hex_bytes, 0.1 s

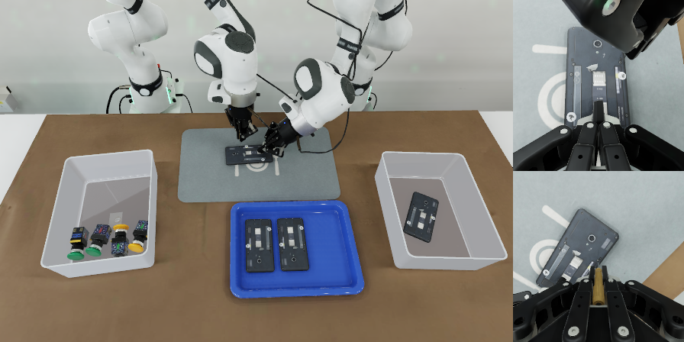R -33 792 703, -1 100 2, -64 -2 77, 11. L 33 827 677, -62 78 4, -7 -11 99, 0. Camera 853, 2 81 58, 100 -2 0

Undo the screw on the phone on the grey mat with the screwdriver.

7FC7FA8007FE8039C4FFE800800800800800800FEE
